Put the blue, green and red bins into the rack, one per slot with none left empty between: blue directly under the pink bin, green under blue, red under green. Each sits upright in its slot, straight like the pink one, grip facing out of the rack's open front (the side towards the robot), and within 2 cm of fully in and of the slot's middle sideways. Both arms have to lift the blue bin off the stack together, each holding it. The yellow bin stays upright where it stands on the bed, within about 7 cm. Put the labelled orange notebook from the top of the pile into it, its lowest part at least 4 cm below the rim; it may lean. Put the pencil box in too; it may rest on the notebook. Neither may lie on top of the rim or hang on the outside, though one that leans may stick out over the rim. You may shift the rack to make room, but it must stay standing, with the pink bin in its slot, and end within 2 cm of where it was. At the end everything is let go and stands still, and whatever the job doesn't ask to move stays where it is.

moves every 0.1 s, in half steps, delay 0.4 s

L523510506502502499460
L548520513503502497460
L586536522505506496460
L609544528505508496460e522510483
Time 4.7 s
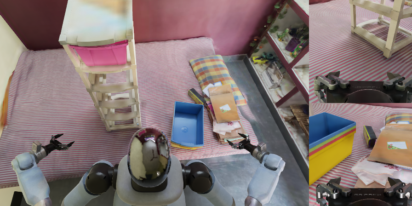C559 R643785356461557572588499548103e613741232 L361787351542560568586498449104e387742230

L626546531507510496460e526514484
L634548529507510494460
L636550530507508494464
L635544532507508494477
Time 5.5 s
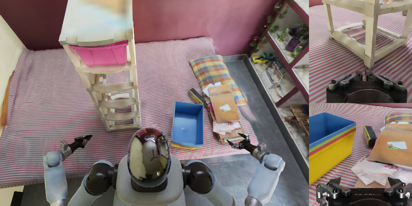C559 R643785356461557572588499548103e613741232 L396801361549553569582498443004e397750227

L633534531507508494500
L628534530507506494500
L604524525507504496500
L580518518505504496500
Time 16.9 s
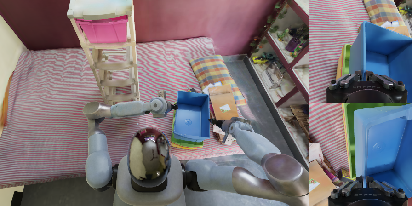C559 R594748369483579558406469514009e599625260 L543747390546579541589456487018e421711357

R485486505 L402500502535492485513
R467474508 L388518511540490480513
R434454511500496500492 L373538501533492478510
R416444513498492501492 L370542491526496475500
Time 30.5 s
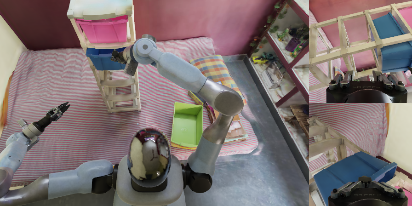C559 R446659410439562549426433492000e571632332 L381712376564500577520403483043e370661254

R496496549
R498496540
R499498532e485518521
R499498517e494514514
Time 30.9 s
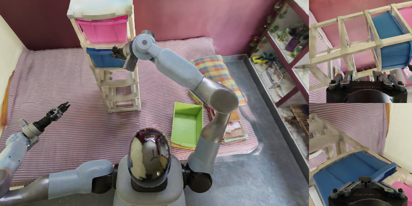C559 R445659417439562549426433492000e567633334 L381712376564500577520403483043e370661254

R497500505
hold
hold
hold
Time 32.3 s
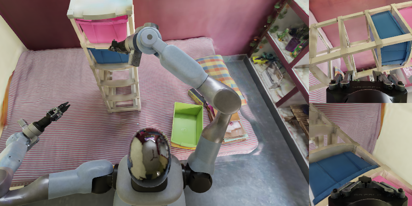C559 R444644415431555548429436471000e569633334 L381712376564500577520403483043e370661254

hold
hold
hold
hold
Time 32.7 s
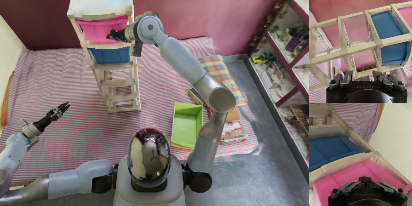C559 R443634421429550550430439462000e565633335 L381712376564500577520403483043e370661254

R499500504
R498500513
R495500525
R495500531
R496500528
R499500523
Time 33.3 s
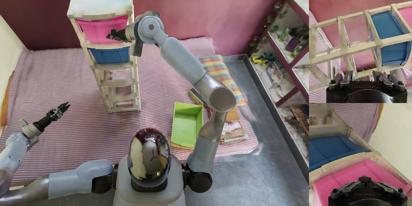C559 R444634422429550550430439462000e565634336 L381712376564500577520403483043e370661254

R498500513
R500502506e493508511
Re494508508
hold
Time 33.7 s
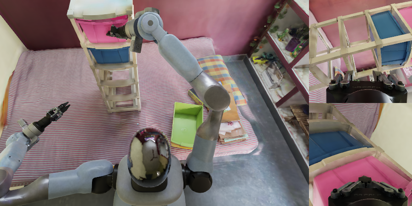C559 R443634426429550550431439462000e561635338 L381712376564500577520403483043e370661254

hold
hold
R515494479
R529486458
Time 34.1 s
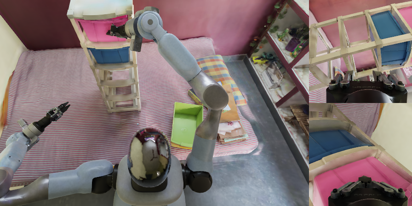C559 R443634428429550550430439462000e561636339 L381712376564500577520403483043e370661254

R549496439505502494500
R559518432510504491500
R568566448516506485531
R571604466519508480531
R569630473514506477526
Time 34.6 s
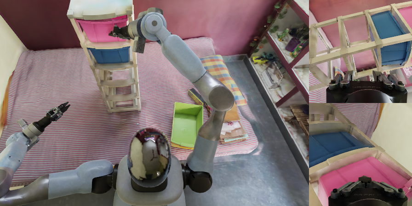C559 R448633423430550551430439463000e567635337 L381712376564500577520403483043e370661254

R570630475511504476509
R577628477505500475500
R579626476501496477500
R584622479493494477500
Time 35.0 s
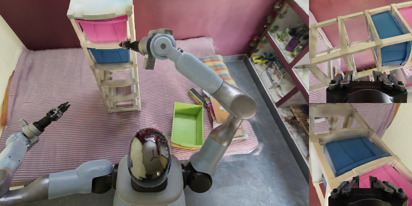C559 R463646417439550561422451462026e585636330 L381712376564500577520403483043e370661254

R585624477486490475500
R588616480482490474500
R590614479480490475500
R593612476478490475500
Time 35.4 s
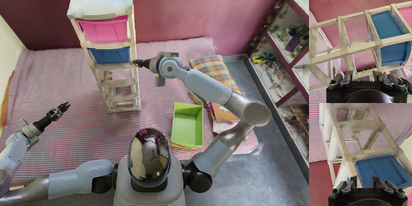C559 R480670413447556564415465460031e599642326 L381712376564500577520403483043e370661254

R594610474476490476500
R596606471479494477500
R597602469481498479500e442368396
R614600464486506475500e461406413
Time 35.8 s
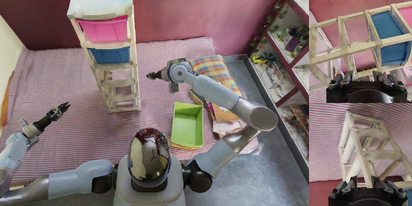C559 R498693409455573552413476458031e607647322 L381712376564500577520403483043e370661254

R624602463489512476500
R605602452491516484500
R597598448495518489500
R593596441498522492500
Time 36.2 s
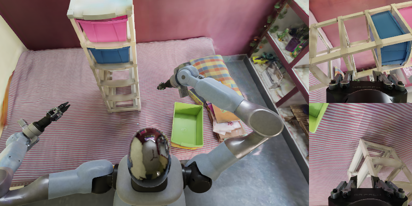C559 R516714403465585539411483457031e607638311 L381712376564500577520403483043e370661254

R594596438499526496500e547528446
R593594434500528500500e554542438
R597592433502530501500
R594590430501528504500
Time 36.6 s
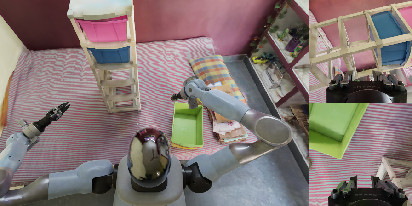C559 R538734396480590539405492469031e612639302 L381712376564500577520403483043e370661254

R591586429498526507500
R592580432497524511500
R593576434495522512500
R597574435491520513500
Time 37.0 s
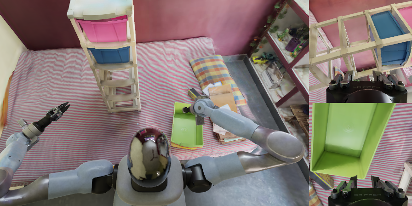C559 R559752385489589545401493490031e624650289 L381712376564500577520403483043e370661254

R608570434489518512500
R593552449490514509500
R574540461492510507500
R538520482495504504500
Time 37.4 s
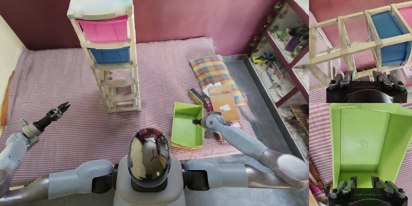C559 R578768372490589544401486505031e632663271 L381712376564500577520403483043e370661254

R517506495
hold
hold
hold
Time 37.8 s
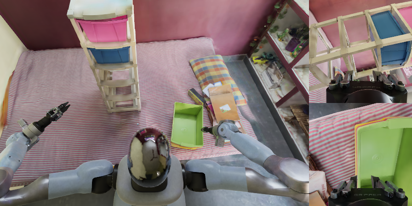C559 R593778362487591539403480514031e628655264 L381712376564500577520403483043e370661254

R501510504
R500522508
R500534513
R498540515
R497532511
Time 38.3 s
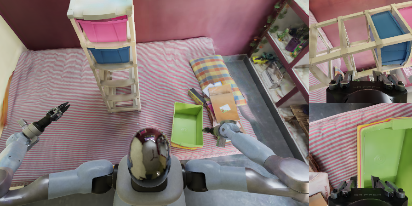C559 R594779362487591539403480514031e628656265 L381712376564500577520403483043e370661254

R498522507
R500510506500502500469
R501506502500502500469
R501502502500500500479
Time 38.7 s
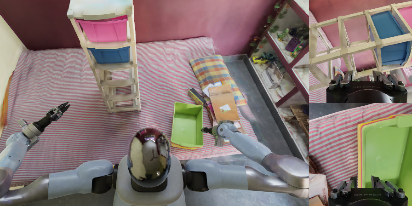C559 R594785364487591539403480514031e631661268 L381712376564500577520403483043e370661254

R500502500500500500493
R500502500500500500493
R500502500500500500493
R500496500
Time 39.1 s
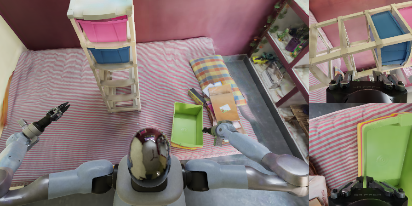C559 R593787365487591539403480515008e632663269 L381712376564500577520403483043e370661254

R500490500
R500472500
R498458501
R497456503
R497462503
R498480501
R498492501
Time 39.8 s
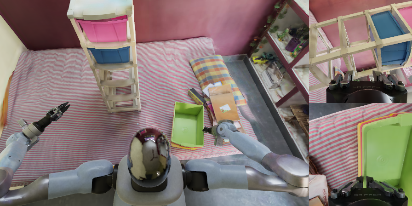C559 R594784365487592538403480515008e631661269 L381712376564500577520403483043e370661254

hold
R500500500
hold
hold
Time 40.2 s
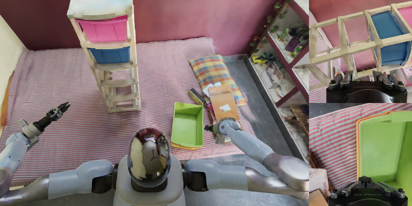C559 R594778366487591539403480515000e629657266 L381712376564500577520403483043e370661254

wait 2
R499504498500500500531
R501508496500500500531
R500514494500500500526
R499518490500500500509
R498522488
R499524490
R497528497
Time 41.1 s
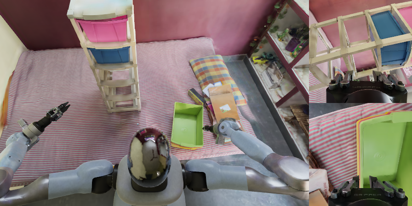C559 R594779365487591539403480515026e629658267 L381712376564500577520403483043e370661254

R495532504
R497528505
R497520505
R501510504500502500469
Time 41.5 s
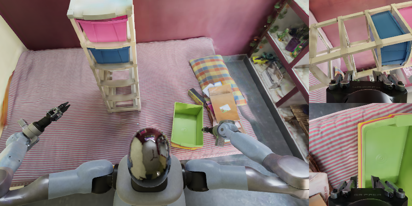C559 R594783364487591539403480514031e630659267 L381712376564500577520403483043e370661254

R501506502500502500469
R501502502500500500479
R500502500500500500493
R500502500500500500493
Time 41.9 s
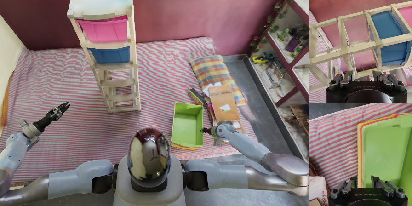C559 R593788365487591539403480515026e632663270 L381712376564500577520403483043e370661254

R500502500500500500493
R500496500
R498490499
R498472501
R499458502
R499458502
R497462503
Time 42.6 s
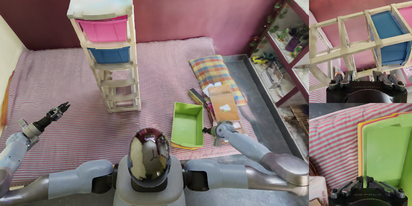C559 R594788365487591539403480515008e632663270 L381712376564500577520403483043e370661254

R497478503
R497490505
R496496501
R496496501
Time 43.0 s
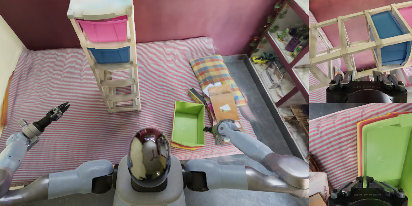C559 R594781365488592538403480515008e630658268 L381712376564500577520403483043e370661254

R498496501
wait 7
R499476502
R499452502
R499416504
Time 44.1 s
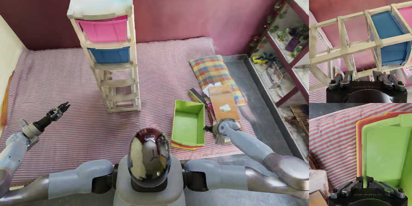C559 R593779365487591539403480515008e628656266 L381712376564500577520403483043e370661254

R499396502
R481388508502498499493e438420473
R462392507e432420483
R433414506499492498493
R409430504499490498493
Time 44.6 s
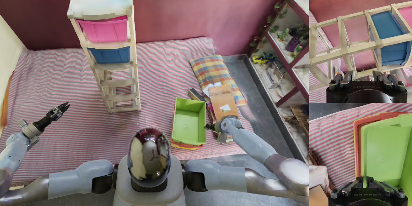C559 R593768364487592538403480516008e624650263 L381712376564500577520403483043e370661254

R388440502498488499493e440438522
R384444502498488499493e429434528
R382450502498488499493
R382448502499488498493
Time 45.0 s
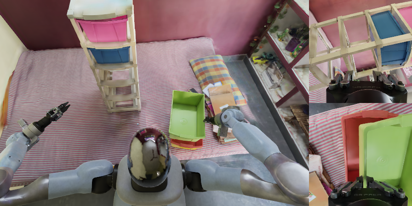C559 R583747366485591539403479513008e612636259 L381712376564500577520403483043e370661254

R381446500499488498493
R383446500499488498493
R385446501499488498493e449472519
R384444504501490498493e458480521
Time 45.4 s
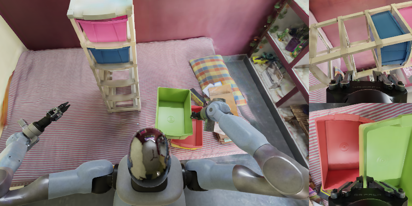C559 R559735366482592536403478507008e599624263 L381712376564500577520403483043e370661254

R380442503501490498493
R380440503501490498493
R381440507500490500493e468486539
R380438511500492500493e490494555
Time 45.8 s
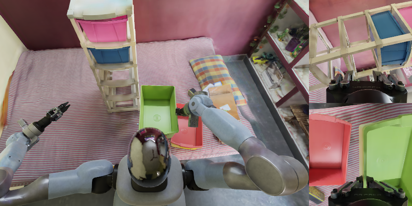C559 R534724366480592534402479500008e585616266 L381712376564500577520403483043e370661254

R374438513501492502493
R375438515501494502493
R384442518e463494563
R392444522e482502580
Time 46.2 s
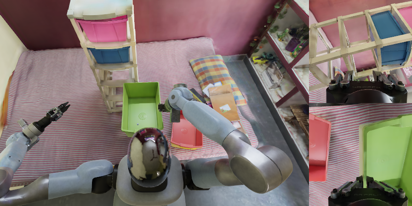C559 R511713365479592532402480495008e574612271 L381712376564500577520403483043e370661254

R408454515499498504493
R429464513
R468480512e501506537
R490492507e518506532
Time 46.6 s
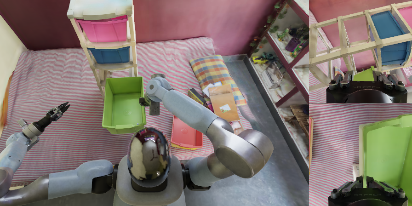C559 R487703367478593531402480493008e565610280 L381712376564500577520403483043e370661254

R499496502
R499496502
R499496504
R501496504
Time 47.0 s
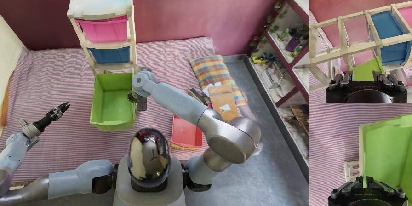C559 R476698369477592531403479492008e561610289 L381712376564500577520403483043e370661254

hold
hold
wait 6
R497502505
R497502511
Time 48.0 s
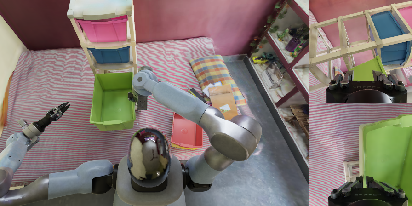C559 R476697369477592531403478492008e563611291 L381712376564500577520403483043e370661254

R497504518e522512546
R496504522504500499493e528516558
R493500517
R491496513
R495494518e516518547
R496496520e521522556
